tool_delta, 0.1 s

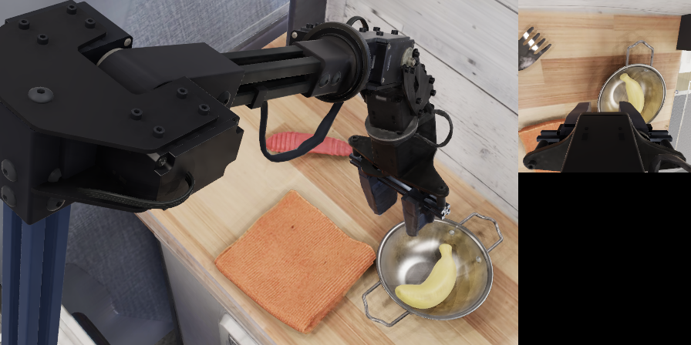R 118 546 323, 20 96 -20, 63 -28 -72, 29. Camera 605, 0 84 55, 100 0 0

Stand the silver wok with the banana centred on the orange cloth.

R500496503499501499499
